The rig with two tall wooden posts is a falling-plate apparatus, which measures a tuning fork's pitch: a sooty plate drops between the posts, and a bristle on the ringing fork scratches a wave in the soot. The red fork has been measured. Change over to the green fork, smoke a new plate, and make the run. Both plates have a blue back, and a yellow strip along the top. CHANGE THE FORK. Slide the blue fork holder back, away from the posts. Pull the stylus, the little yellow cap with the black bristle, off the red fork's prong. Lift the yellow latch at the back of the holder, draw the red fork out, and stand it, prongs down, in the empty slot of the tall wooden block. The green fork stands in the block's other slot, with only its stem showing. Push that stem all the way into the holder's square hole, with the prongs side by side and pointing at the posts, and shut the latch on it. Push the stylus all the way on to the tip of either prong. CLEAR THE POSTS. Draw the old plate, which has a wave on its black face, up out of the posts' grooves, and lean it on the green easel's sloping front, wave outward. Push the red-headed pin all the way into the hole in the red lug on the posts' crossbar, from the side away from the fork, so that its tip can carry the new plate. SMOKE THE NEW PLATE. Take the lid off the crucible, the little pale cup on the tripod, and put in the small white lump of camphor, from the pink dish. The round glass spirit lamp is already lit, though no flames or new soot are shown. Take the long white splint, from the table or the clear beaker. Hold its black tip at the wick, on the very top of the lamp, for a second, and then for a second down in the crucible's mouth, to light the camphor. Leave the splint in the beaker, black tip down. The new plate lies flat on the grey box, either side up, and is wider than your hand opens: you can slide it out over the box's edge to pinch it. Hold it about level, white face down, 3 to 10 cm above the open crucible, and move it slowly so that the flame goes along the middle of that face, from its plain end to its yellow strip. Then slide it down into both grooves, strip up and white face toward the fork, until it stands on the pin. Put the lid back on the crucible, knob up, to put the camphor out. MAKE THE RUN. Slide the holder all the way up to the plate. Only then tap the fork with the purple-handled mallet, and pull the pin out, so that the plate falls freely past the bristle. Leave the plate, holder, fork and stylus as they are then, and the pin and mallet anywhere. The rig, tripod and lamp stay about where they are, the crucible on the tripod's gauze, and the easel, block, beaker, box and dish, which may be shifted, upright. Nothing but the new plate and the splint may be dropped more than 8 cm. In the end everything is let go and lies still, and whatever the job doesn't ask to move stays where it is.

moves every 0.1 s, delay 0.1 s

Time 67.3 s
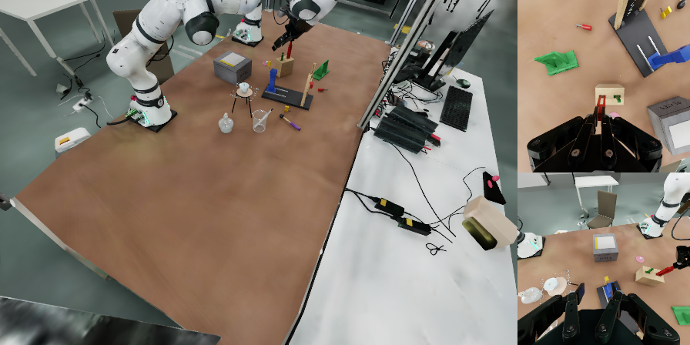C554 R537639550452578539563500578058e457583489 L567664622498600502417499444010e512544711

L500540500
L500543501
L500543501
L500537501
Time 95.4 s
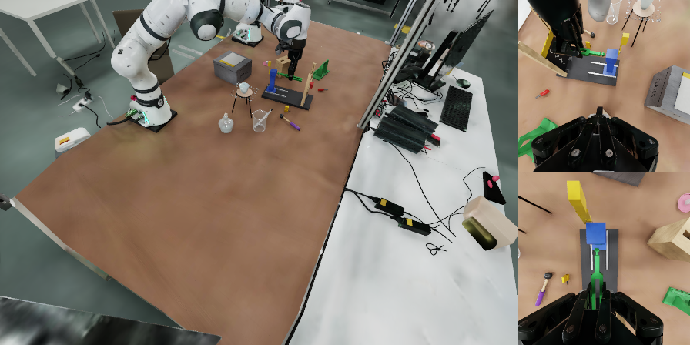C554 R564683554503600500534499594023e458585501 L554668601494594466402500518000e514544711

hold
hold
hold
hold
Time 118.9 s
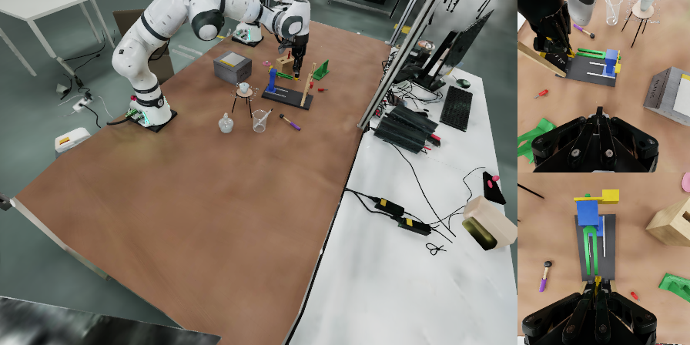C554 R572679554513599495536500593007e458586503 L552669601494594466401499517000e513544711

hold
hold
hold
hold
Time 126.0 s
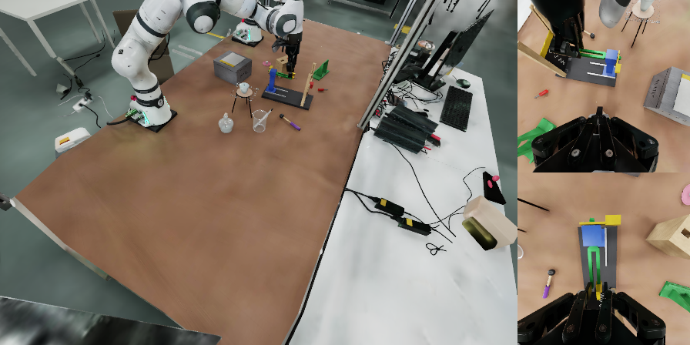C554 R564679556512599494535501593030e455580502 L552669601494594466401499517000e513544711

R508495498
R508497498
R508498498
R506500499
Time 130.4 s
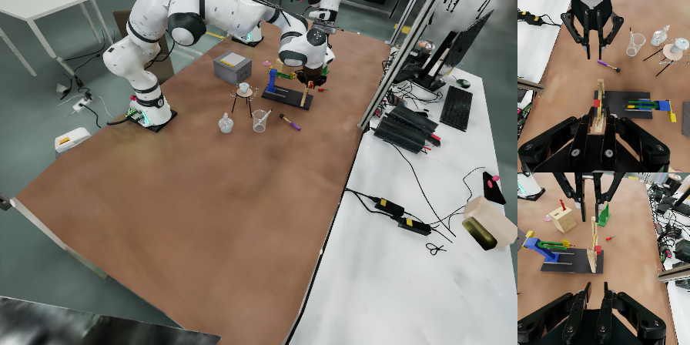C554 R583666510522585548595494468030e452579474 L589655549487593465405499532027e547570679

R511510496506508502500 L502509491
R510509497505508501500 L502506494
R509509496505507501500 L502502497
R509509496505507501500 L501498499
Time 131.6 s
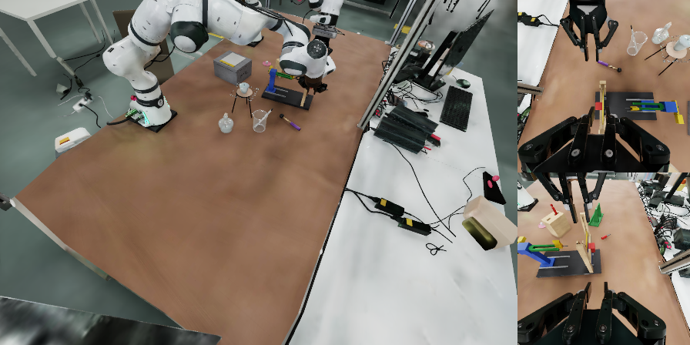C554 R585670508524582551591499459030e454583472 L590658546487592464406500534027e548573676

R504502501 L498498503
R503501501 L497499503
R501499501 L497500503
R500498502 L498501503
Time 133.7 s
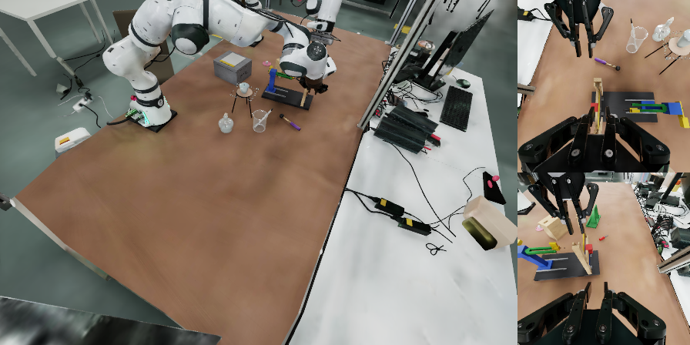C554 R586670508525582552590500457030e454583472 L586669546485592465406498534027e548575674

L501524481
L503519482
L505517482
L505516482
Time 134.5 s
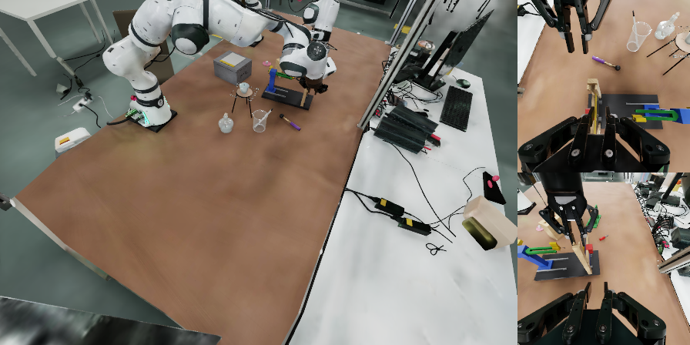C554 R586670508524582552591500458030e454583472 L584675543484592465406497534027e549579672

L507513484500501497500
L508511485500500497500
L508509487500500496500
L508508487500500496500
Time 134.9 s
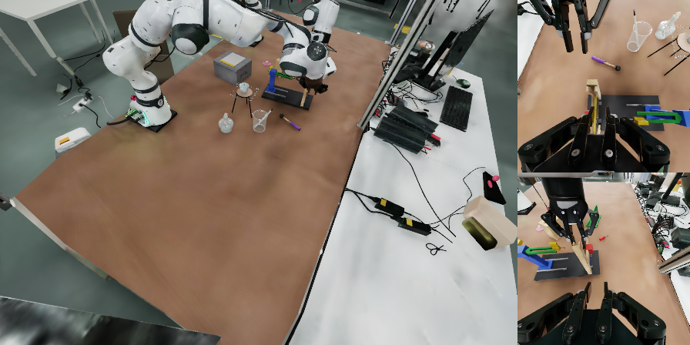C554 R586670508524582552591500458030e454583472 L584676542483592464406496534027e550580671

L507508488500501496500
L507508488501501496500
L507506488
L506502489
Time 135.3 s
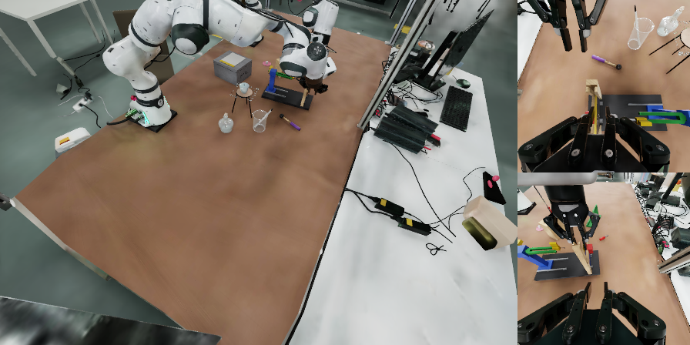C554 R586670508524582552591500458030e454583472 L585679541485593466407498536027e550582669

L505498492
L504496497
L503495501
L501496503
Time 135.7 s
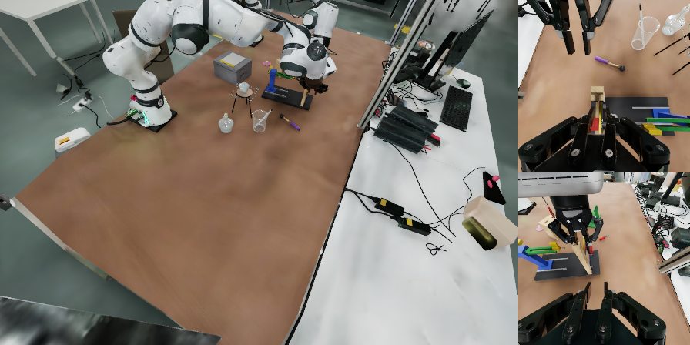C554 R586670508524582552591500458030e454583472 L586679538487593465406500535027e550585668

L499498504
L498499504
L498499504
L498499503
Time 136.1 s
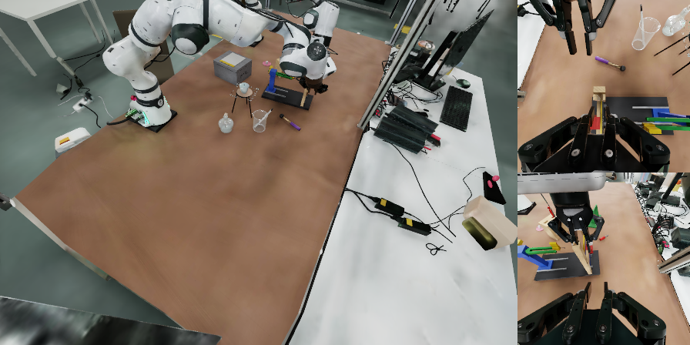C554 R586671508524582552591500458030e454583472 L586678539487593465406499535027e550584668

L498499503
L499499503
L499499503
L499499503
L499499503
L499499503
L499499503
L499499503
L499499502
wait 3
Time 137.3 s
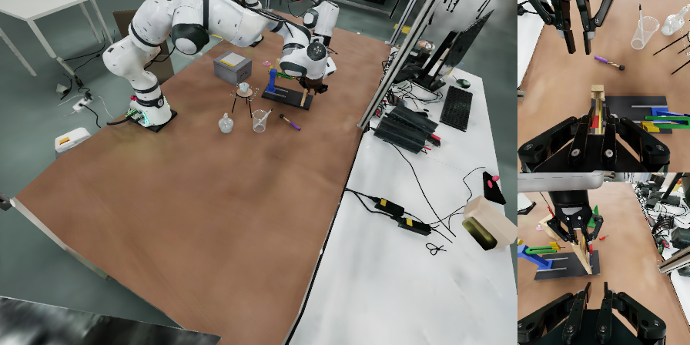C554 R586671508524582552591500458030e454583472 L586678540487593466406499535027e550584668

hold
hold
hold
L500500499499500501472
L500500499499500501472
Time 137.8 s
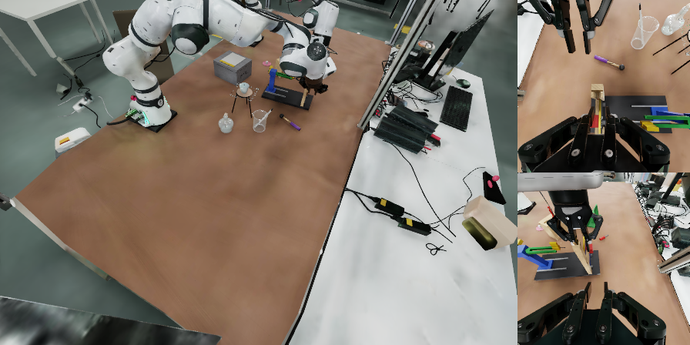C554 R586671508524582552591500458030e454583472 L586678540486593466406499535019e550584668

L500500499499500500473
L500501499499500500489
hold
hold
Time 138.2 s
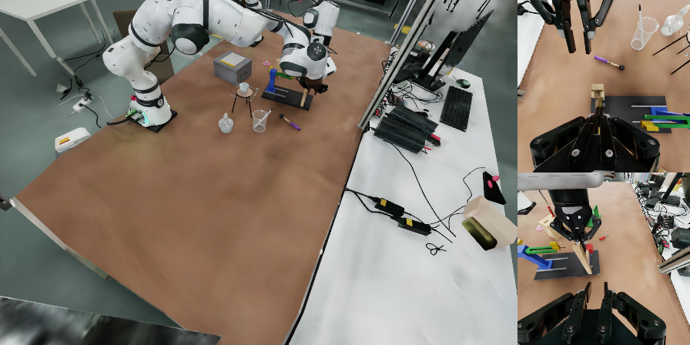C554 R586671508524582552591500458030e454583472 L586678540486593465406499535003e550584668

hold
hold
hold
hold
hold
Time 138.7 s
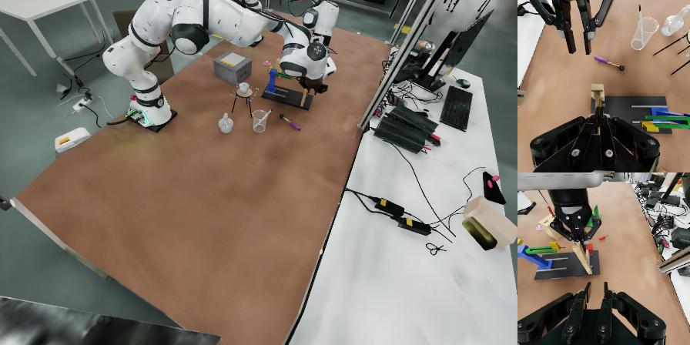C554 R586671508524582552591500458030e454583472 L586678539487593465406499535003e550583669

L500496499
L500491499
L500481499
L500471500
L500456500
L500444500
L500438500
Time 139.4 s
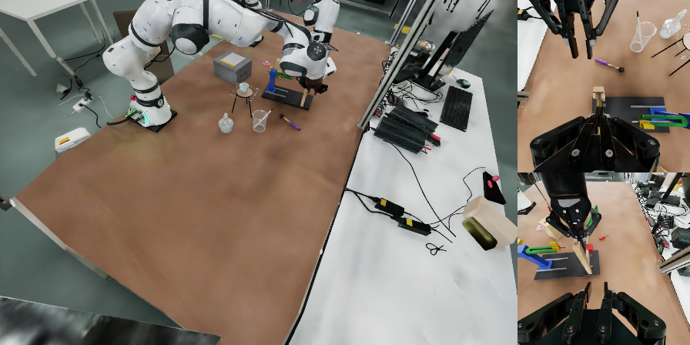C554 R586671508524582552591500458030e454583472 L586669539487592464406501535003e548580670

L500436500
L500439500
L500442500
L500444499502499502497
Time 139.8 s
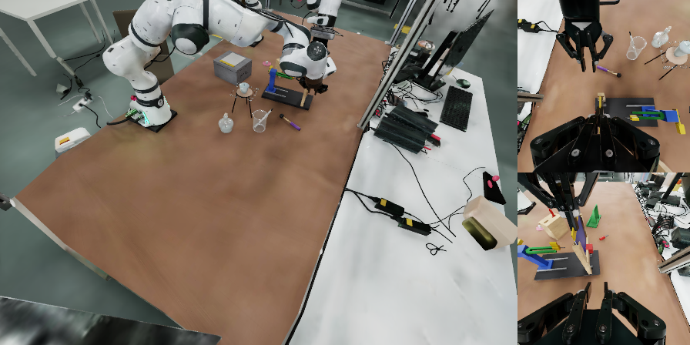C554 R586671508524582552591500458030e454583472 L586651540488592464407501536003e546575673

L500445499502499502497
L501444498
L500444498
L500450498
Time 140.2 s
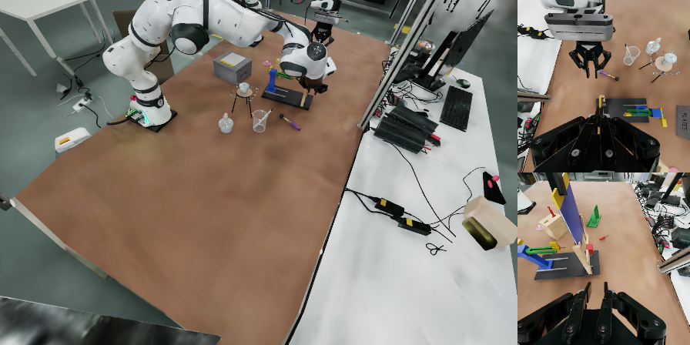C554 R586670508524582552591500458030e454583472 L586637540487592464407500536003e545573674

L500457498
L500463498
L500466498
L507473510502500501497
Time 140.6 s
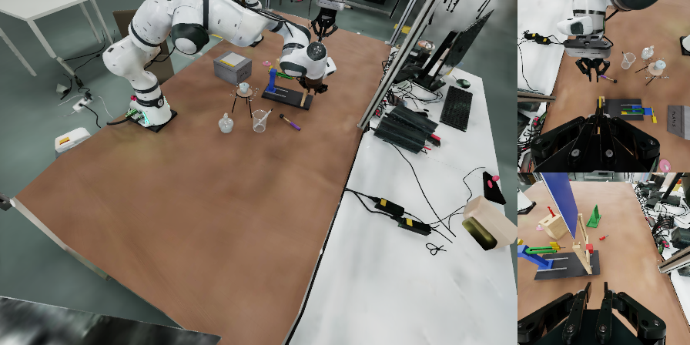C554 R586671508524582552591500458030e454583472 L586626540486592464407500536003e545573674

L514479523503502502497
L519484535503503502497
L516488530502503502497
L513494534502504503497
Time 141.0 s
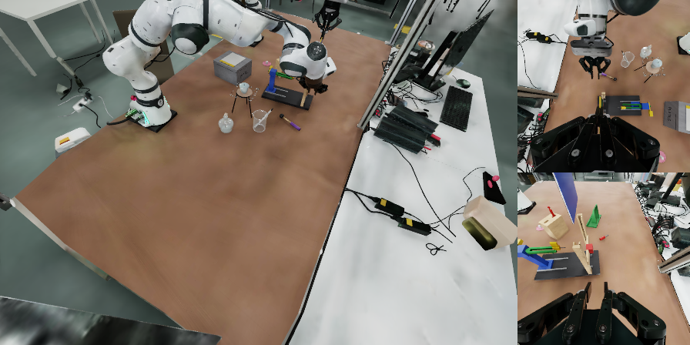C554 R586671508524582552591500458030e454583472 L592621546486593466407499536003e546572676

L509501538503505504497
L509507544503507505497
L506505538503506504497
L507507539502506504497
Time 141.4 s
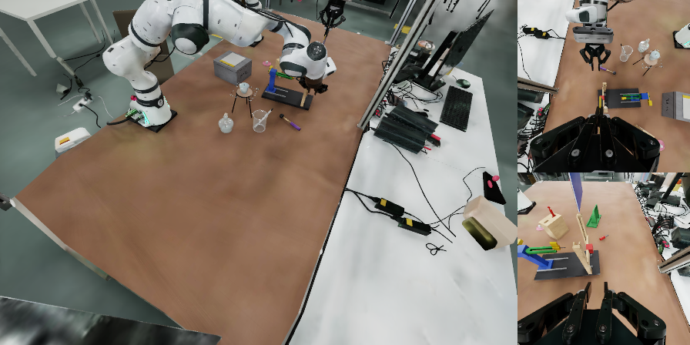C554 R586671508524582552591500458030e454583472 L597624556482593468408496540003e548569681

L507509540502506504497
L508512543502506504497
L506508536502505504497
L506509536502505504497
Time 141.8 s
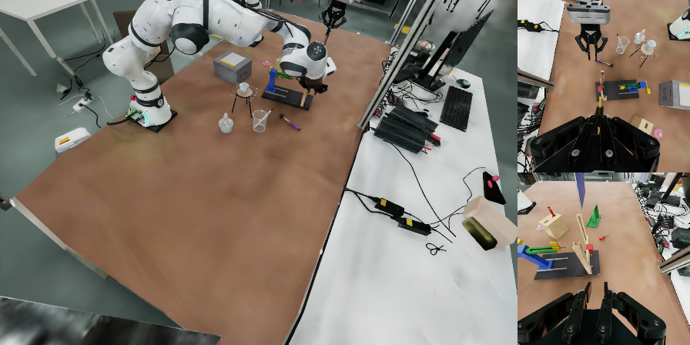C554 R586671508524582552591500458030e454583472 L602629568478593471410492544003e549565687

L506511536501505504497
L508514539501506504497
L506510533501505503497
L507511533501505503497
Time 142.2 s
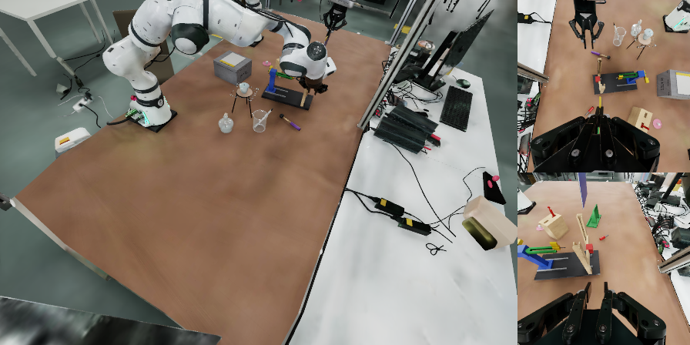C554 R586671508524582552591500458030e454583472 L606635577475593474412490547003e550564690

L507512533500505504497
L508514536500505504497
L507510530500504504497
L508512531500504503497
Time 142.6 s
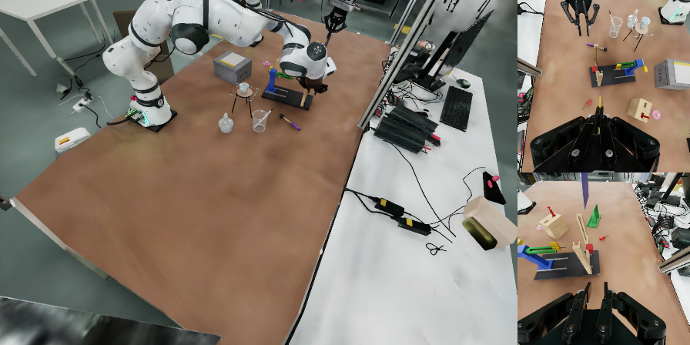C554 R586671508524582552591500458030e454583472 L610642587472593477415487550003e552563694

L508513531500504503497
L509517533500505503497
L507512527500504503497
L509514527500504503497
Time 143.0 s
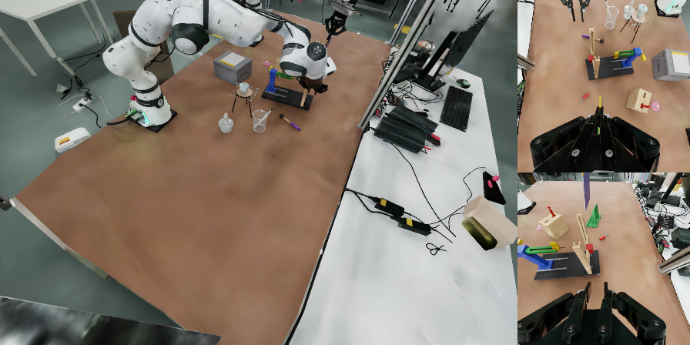C554 R586671508524582552591500458030e454583472 L613648596469593479417484553003e554563697

L510516528499504503497
L512520530499504503497
L510516524499503503497
L511519522499503503497
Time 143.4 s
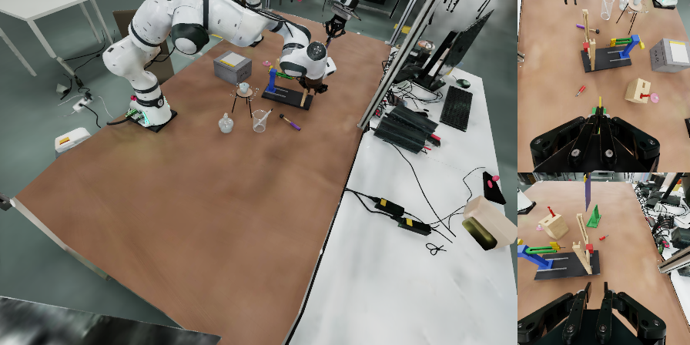C554 R586671508524582552591500458030e454583472 L616655605467593482419482555003e555563699

L511523520499504503497
L512527520499504503497
L512525515499503503497
L512524512498503503497
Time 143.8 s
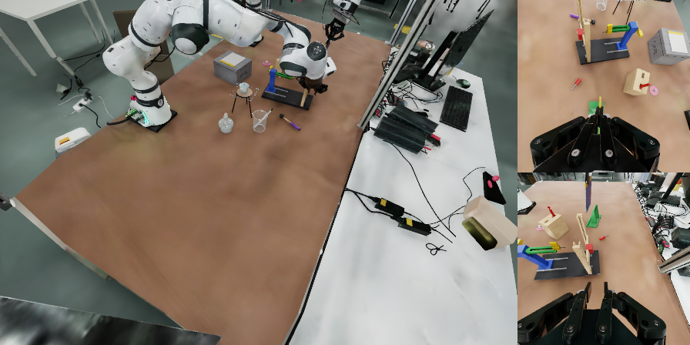C554 R586671508524582552591500458030e454583472 L619664613464592483421479557003e558564701

L511521509498503502497
L510519507499502502497
L509516506
L509513504
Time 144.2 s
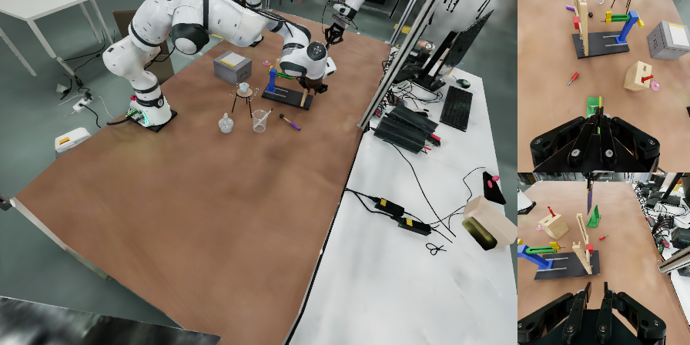C554 R586671508524582552591500458030e454583472 L620670617462591484422478558003e560566701

L509510503499502501497
L508509503
L508508503
L508508503
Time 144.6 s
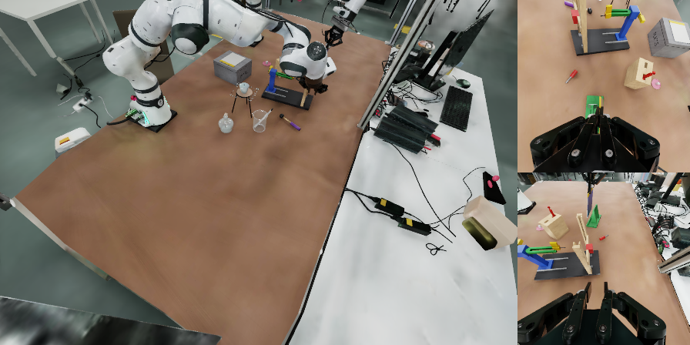C554 R586671508524582552591500458030e454583472 L621672618462591484422478559003e561567701

L508508503499503500497
L508507502
L507505501
L507503499
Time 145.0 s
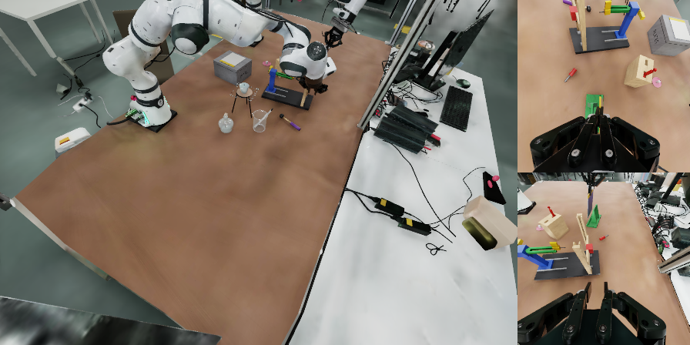C554 R586671508524582552591500458030e454583472 L622674619461591484423478559003e561567701

L507501499
L507501499
L507501499
L506501499
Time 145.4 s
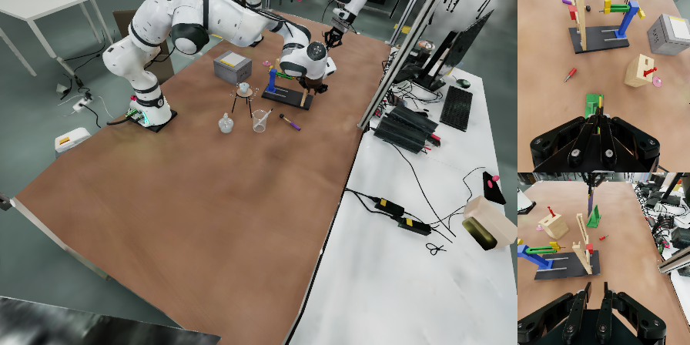C554 R586671508524582552591500458030e454583472 L622674620461591484423478560003e562567701

L506500498
L505500497
L503499497
L501499498
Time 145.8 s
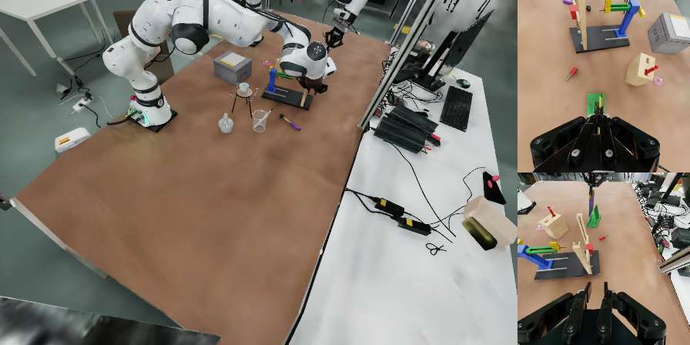C554 R586671508524582552591500458030e454583472 L624674619462591483423479560003e562568701

hold
L498499500
L498499501
L499500502
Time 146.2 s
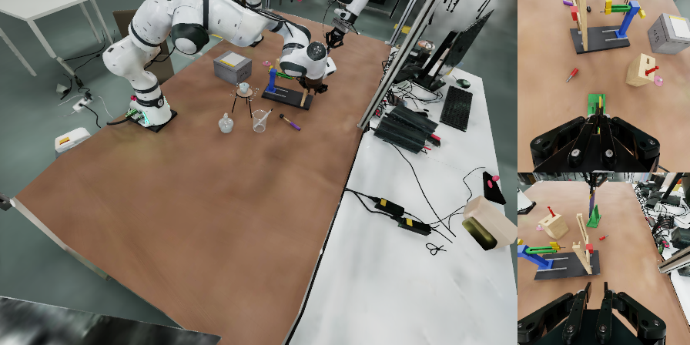C554 R586671508524582552591500458030e454583472 L623674619461591484424478561003e563569701

hold
hold
hold
hold
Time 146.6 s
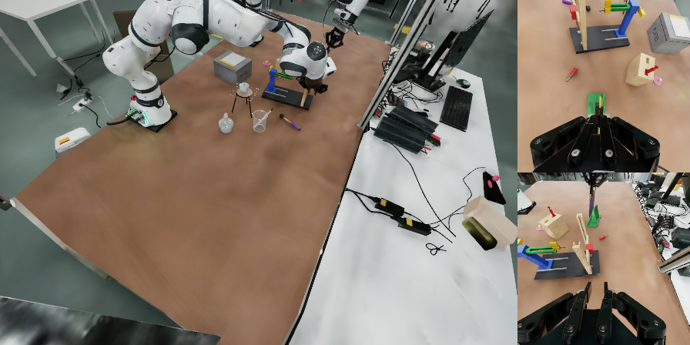C554 R586671508524582552591500458030e454583472 L623674619461591484424478561003e563569701

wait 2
L499506498
L500511497499499500497
L500512496
L501515496
L502516495
L502515495
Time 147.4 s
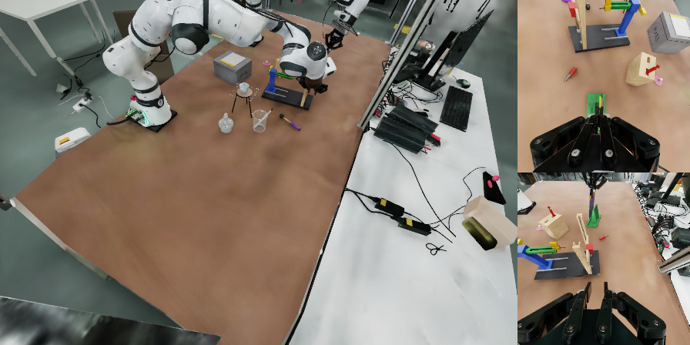C554 R586671508524582552591500458030e454583472 L623678619460590484424477561003e564570700

L502514496
L502513496
L502510497
L502509497
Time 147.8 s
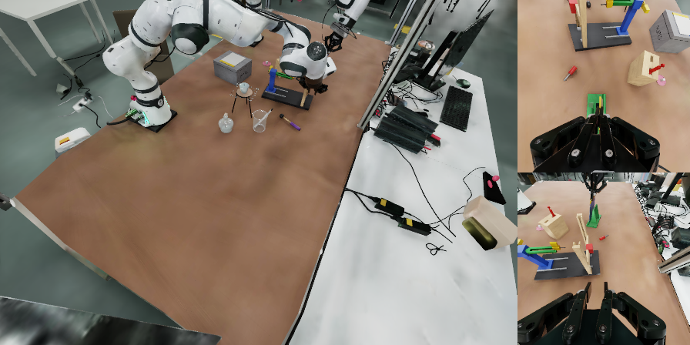C554 R586671508524582552591500458030e454583472 L623681618460590484424477561003e565571700

L502507498
L502507498
L502507498
L502507498
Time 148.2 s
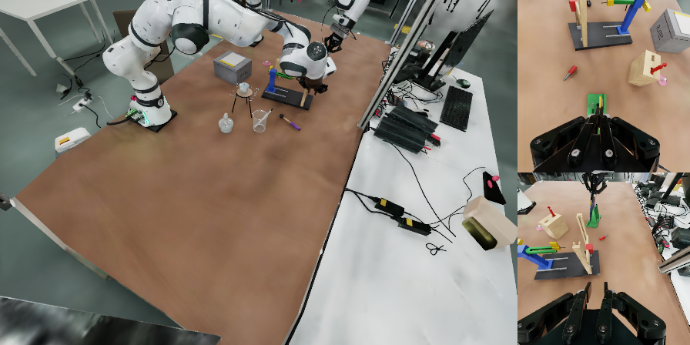C554 R586671508524582552591500458030e454583472 L623681618460590484424477560003e565571700

L502506498
L502505498
L502504498
L501504499
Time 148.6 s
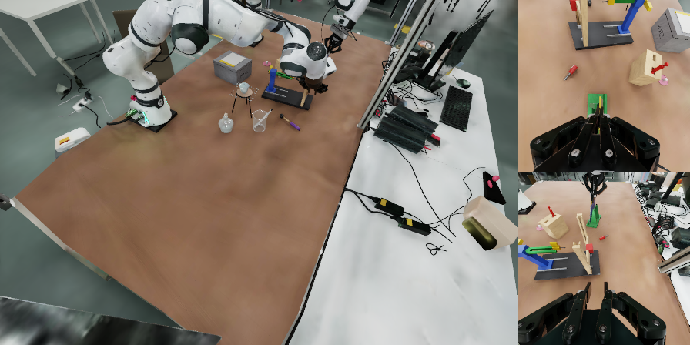C554 R586671508524582552591500458030e454583472 L624682618461590483423478560003e565572699

L500503500
L499502501
hold
hold
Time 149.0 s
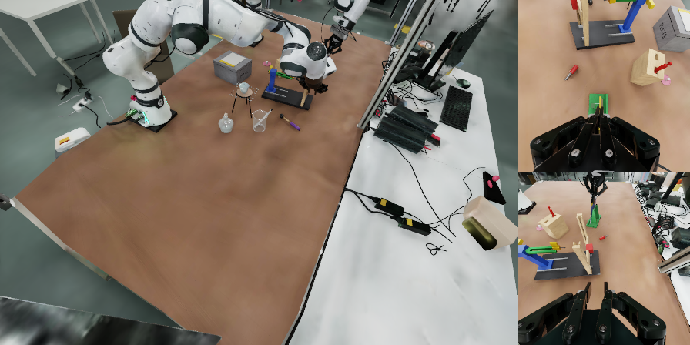C554 R586671508524582552591500458030e454583472 L624683617461591483423479560003e565572699

hold
hold
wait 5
L500498501500500501526
L500498501500500501526
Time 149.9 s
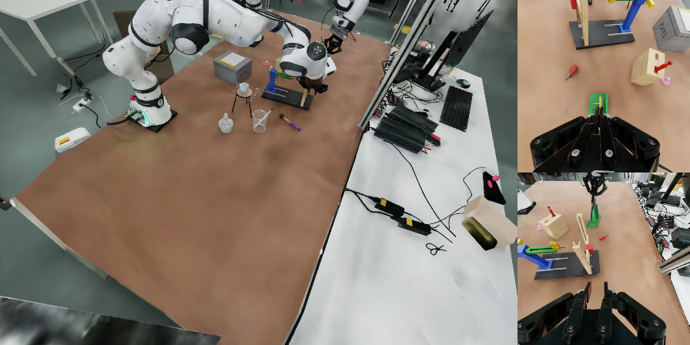C554 R586671508524582552591500458030e454583472 L624683618461591483423479561009e566572699

L500498501500500501526
L499498500500500501515
hold
hold
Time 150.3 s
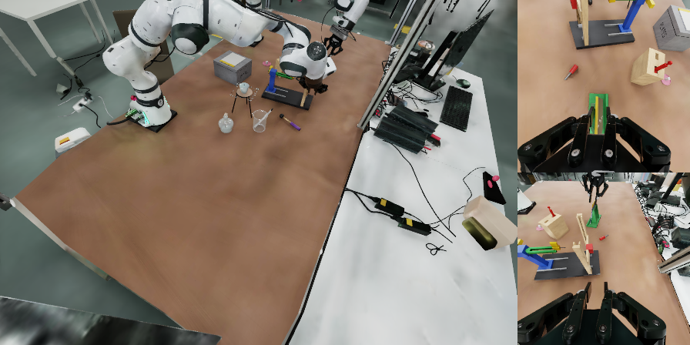C554 R586671508524582552591500458030e454583472 L624683618461591483423479561029e566572699

hold
hold
hold
hold
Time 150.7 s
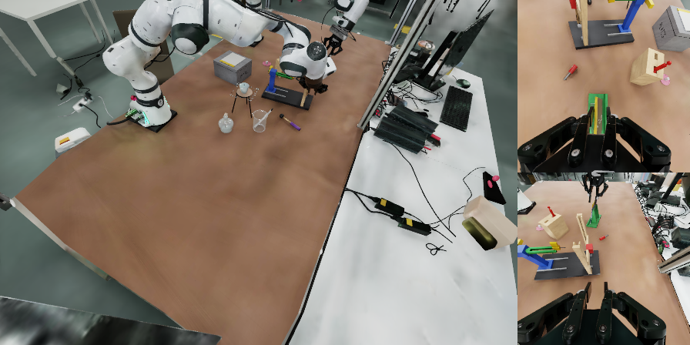C554 R586671508524582552591500458030e454583472 L623683618461590483424478561030e565572699

hold
hold
L506486502
L512473505
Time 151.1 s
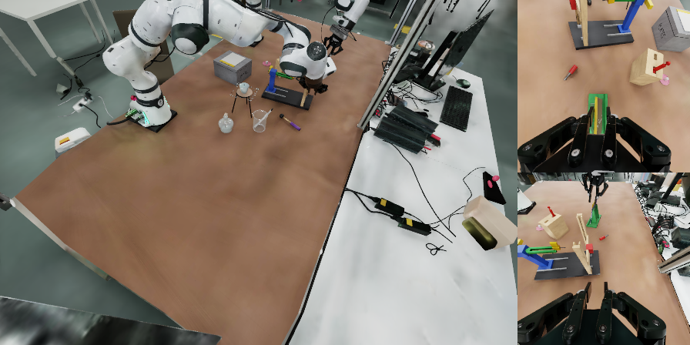C554 R586671508524582552591500458030e454583472 L624682618461590483424478561030e565572700

L515466504501497500512
L515465503502494500512
L509475496506487500512
L503486489509481500500
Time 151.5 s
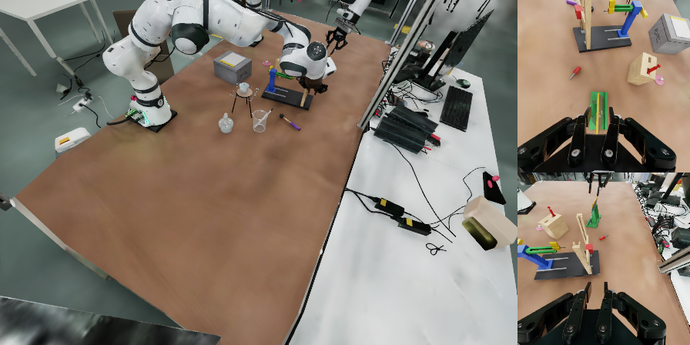C554 R586671508524582552591500458030e454583472 L628671619461591483420477555042e564570700

L499496484511476501500
L496502481512475500500
L497505480513474500500
L499507479513473499500
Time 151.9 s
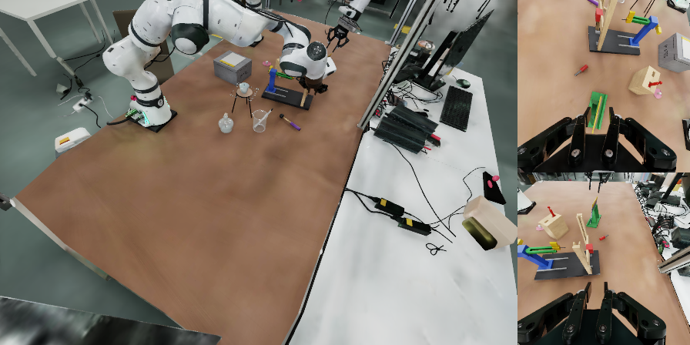C554 R586671508524582552591500458030e454583472 L626670615463591484411470535042e563570698

L501508479512472498500
L502510479512472498500
L502511480512473498500
L502513481511473498500
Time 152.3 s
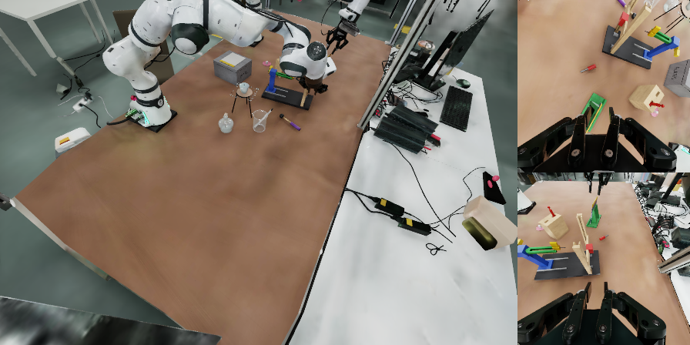C554 R586671508524582552591500458030e454583472 L625671609467593486406467503042e561570694

L504514480511473497500
L504516479511472497500
L504518479511472497500
L504519478511472497500
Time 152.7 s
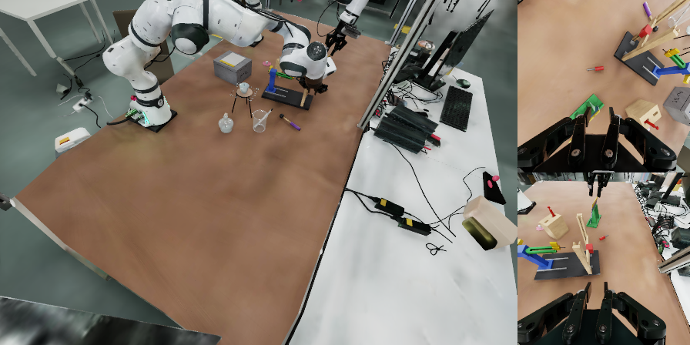C554 R586671508524582552591500458030e454583472 L623672604471595487409468473042e559570691

L505521478511473497500
L506521478510473497500
L507522477510472497500
L507522477510472496500
